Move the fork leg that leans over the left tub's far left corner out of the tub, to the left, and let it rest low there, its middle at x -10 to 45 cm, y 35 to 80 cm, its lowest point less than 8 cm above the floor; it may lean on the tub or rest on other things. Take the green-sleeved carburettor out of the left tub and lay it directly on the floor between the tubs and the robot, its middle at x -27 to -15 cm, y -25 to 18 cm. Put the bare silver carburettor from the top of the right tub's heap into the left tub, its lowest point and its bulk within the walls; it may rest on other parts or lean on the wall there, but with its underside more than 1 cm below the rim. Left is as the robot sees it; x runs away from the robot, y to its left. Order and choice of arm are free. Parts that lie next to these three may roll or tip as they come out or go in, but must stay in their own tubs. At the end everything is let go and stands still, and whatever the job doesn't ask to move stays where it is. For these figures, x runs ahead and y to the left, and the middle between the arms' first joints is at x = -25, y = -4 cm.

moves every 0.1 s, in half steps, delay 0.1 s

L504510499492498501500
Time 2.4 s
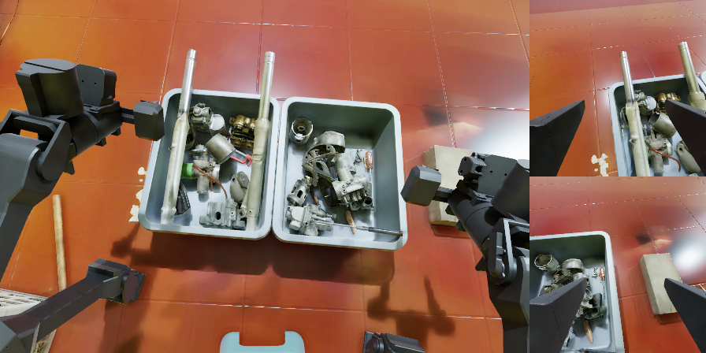C572 R589629294515567573598500479085 L440623331517563576598500478086

L507518496486498503500
L516538492470496506493
L522554489458494508493
L527572487444492508491
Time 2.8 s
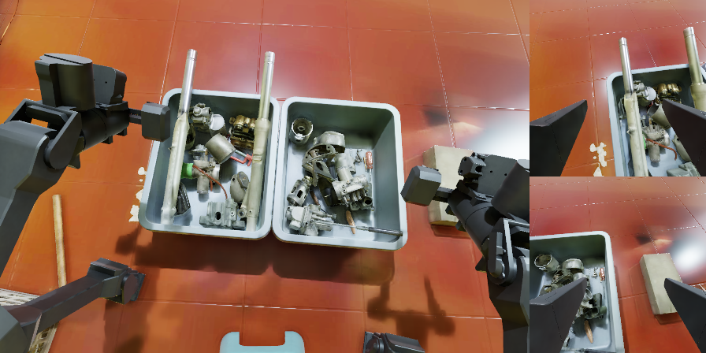C572 R589629294515567573598500479085 L442629329513574566598500480079

L530582484437492508495
L528574484442492509492
L525566485448492509500
L518546492464494506495
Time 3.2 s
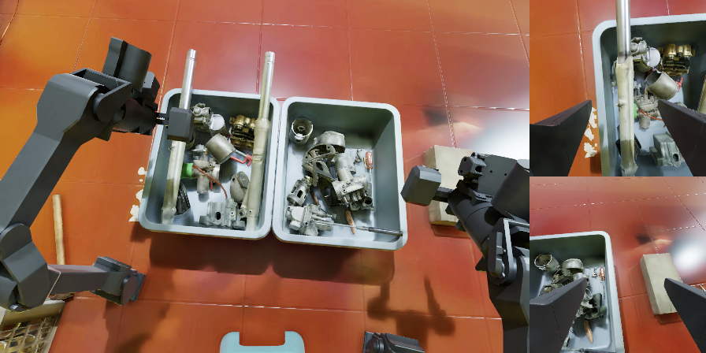C572 R589629294515567573598500479085 L447644326504595532599500486068

L513530496476496504500
L506512498490498501500
L504502499
hold
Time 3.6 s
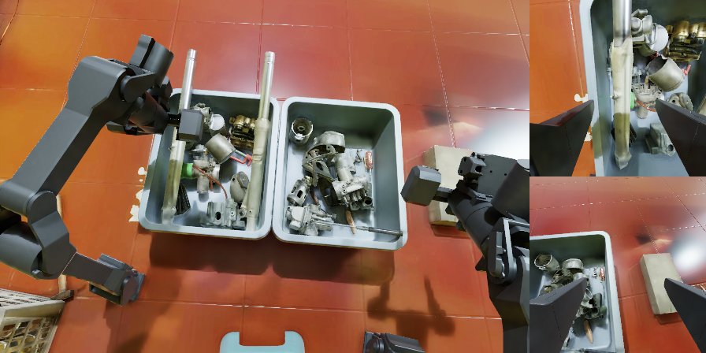C572 R589629294515567573598500479085 L449650325501598518599501488066

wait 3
L501510502504500499500
L501522504506500500500
L501544508513500500492
L502558512518500498492
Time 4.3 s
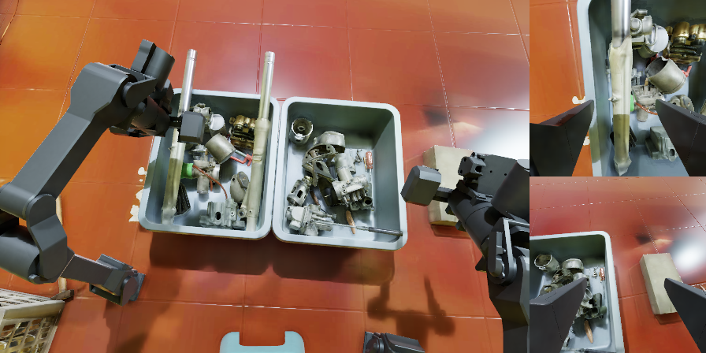C572 R589629294515567573598500479085 L450653325501598521599501488063

L502560512516500499500
L503552509510502499500
L501542510
L501540510
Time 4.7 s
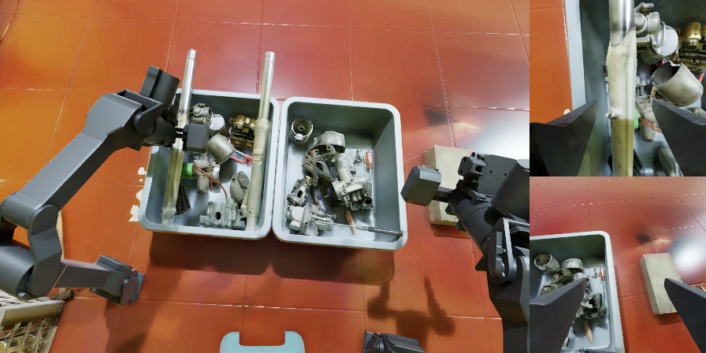C572 R589629294515567573598500479085 L450664327503595530599501488059

L501534510
L501530508
L499516504500500500460
L500506500500500500460
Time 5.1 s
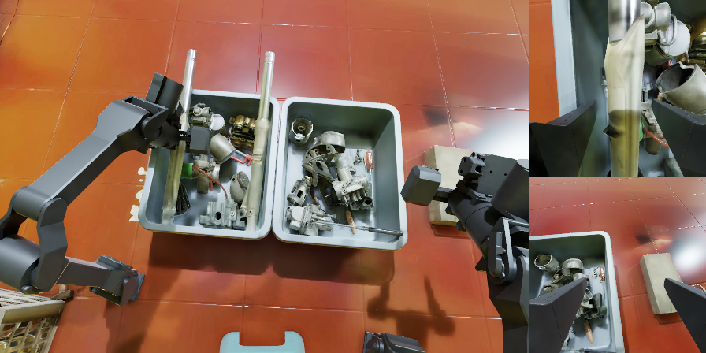C572 R589629294515567573598500479085 L450670329502595530599501488051

L500500500500500500460
L502500499500500500471
L502500499500500500472
L502500499500500500472
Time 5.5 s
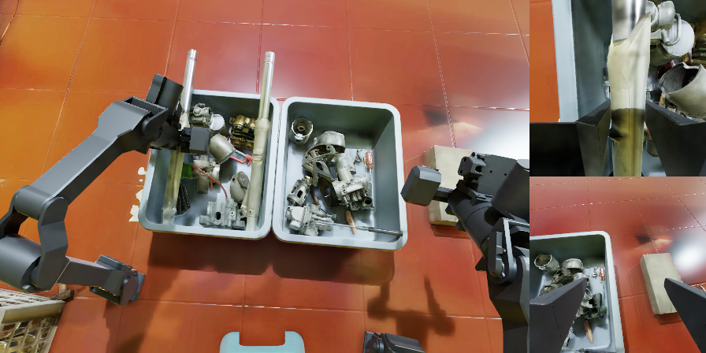C572 R589629294515567573598500479085 L449670329502595531599502488028

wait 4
L501488502
L501474502
L499444504494500500490
L494416508492498501490
L489404512489498499490
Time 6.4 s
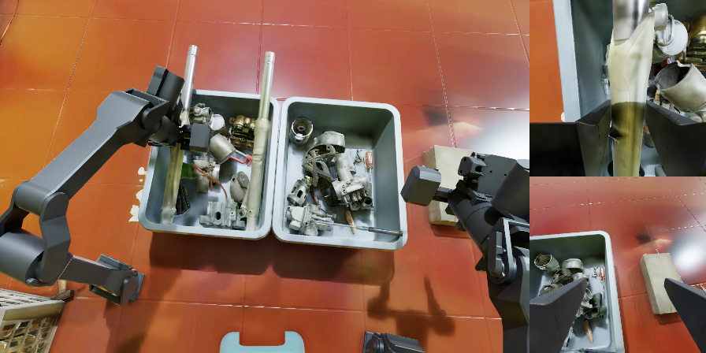C572 R589629294515567573598500479085 L450665329501597525599502488028

L485404513487500500490
L489428510490500501490
L492448507494500500490
L496476506
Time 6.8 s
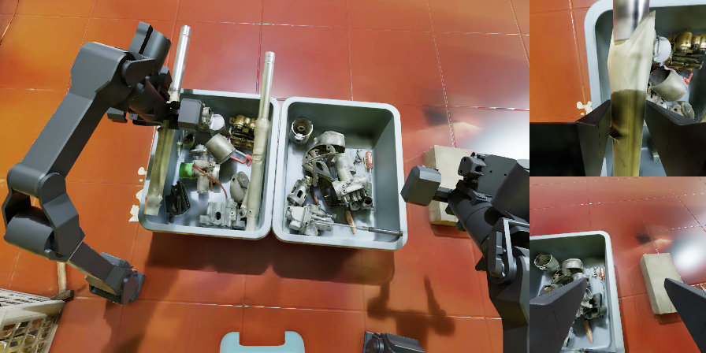C572 R589629294515567573598500479085 L448650331501599516599501488028

L495486504
L496492501
L496490501
L498492501
L499492503
L499492503
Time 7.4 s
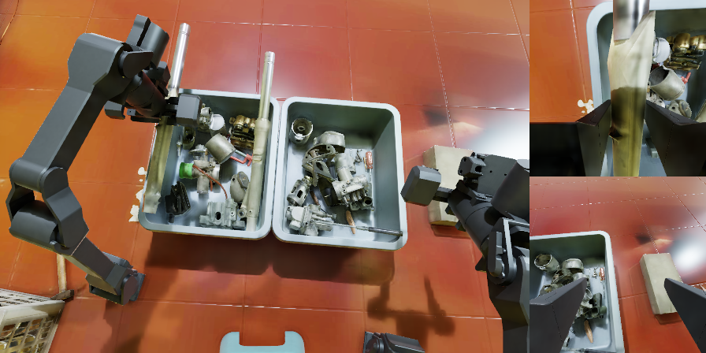C572 R589629294515567573598500479085 L448648332501599515599500489028

L498494501
L498498501
hold
hold
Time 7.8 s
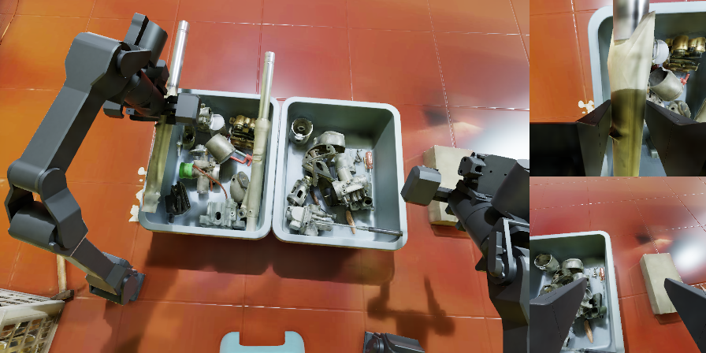C572 R589629294515567573598500479085 L448647332502599516599500489028

hold
L488500502
L474502504
L446502508
L426502512
L402500516501498502490
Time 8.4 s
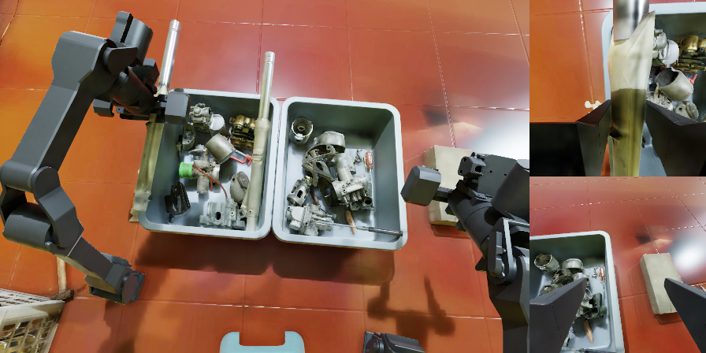C572 R589629294515567573598500479085 L440648333502599515599500489028

L390500518
L388510518
L390520518498500501490
L404548515
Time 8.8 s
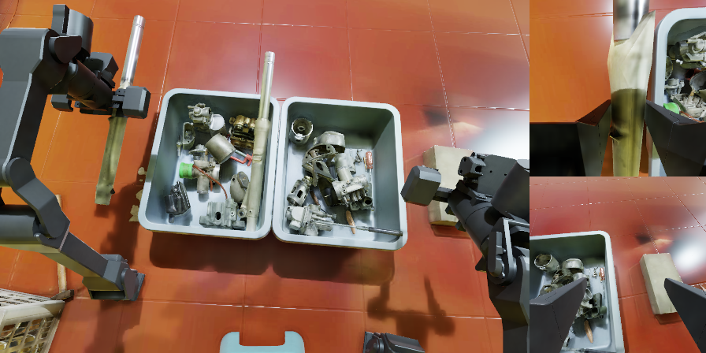C572 R589629294515567573598500479085 L418649337501599516600500490028

L414570514496500501490
L444596508
L464608506496500499490
L484614501496500499490
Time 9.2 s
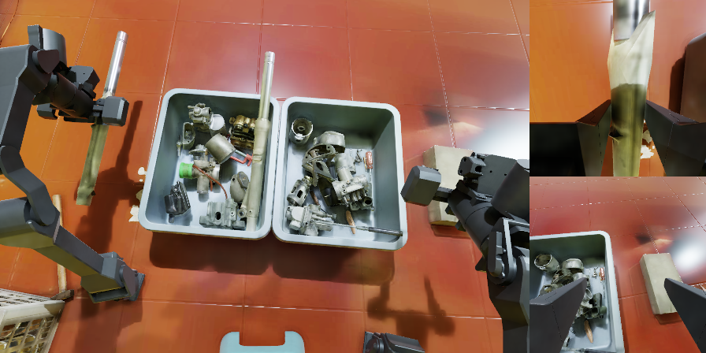C572 R589629294515567573598500479085 L403667338501599513599500490028

L490612501496500499490
L494596500
L496580499
L497560499
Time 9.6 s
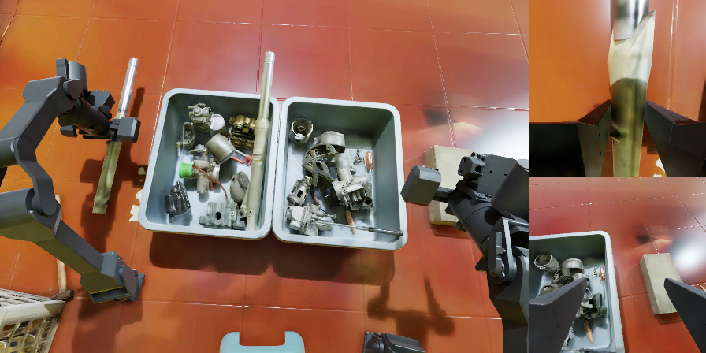C572 R589629294515567573598500479085 L401685338502599510600500490028

L500550500
L500538500
L502534499
L500518500498500501534
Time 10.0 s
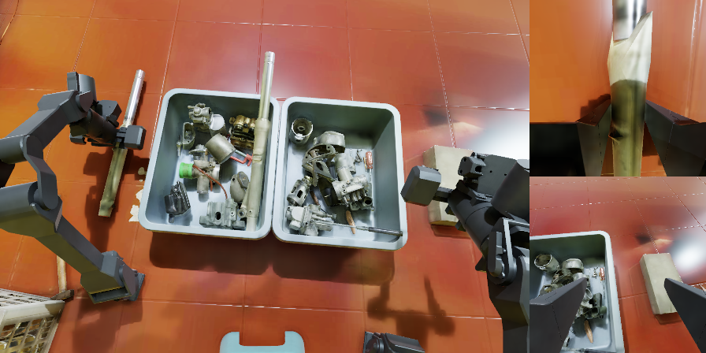C572 R589629294515567573598500479085 L401694338501599511600500490028

L501510497496500499534
L499510496497500499531
L500508494497500499510
L502510493
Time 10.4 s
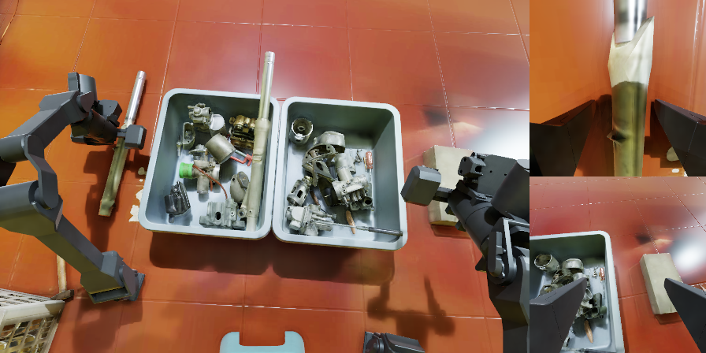C572 R589629294515567573598500479085 L401694339501599512600500490063

L503508495
L501506496
L501504497
hold
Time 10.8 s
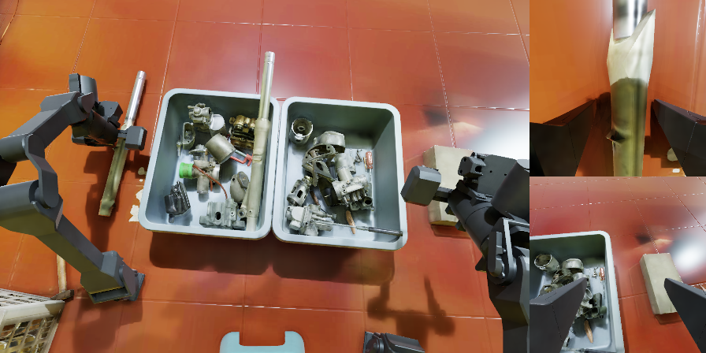C572 R589629294515567573598500479085 L401695338501599511600500490062

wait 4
L500486500500502500500
L498470501
L502440499501510502500
L504416499501516502500
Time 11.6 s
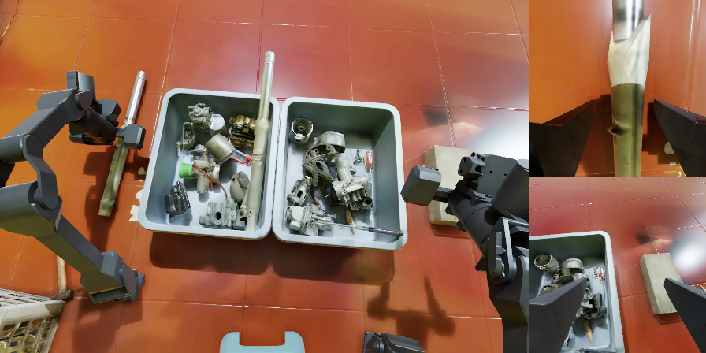C572 R589629294515567573598500479085 L401691338502599511599500489062

L510394492499538504500
L517384488498556507500
L528388484498566507500
L535396480500566506500
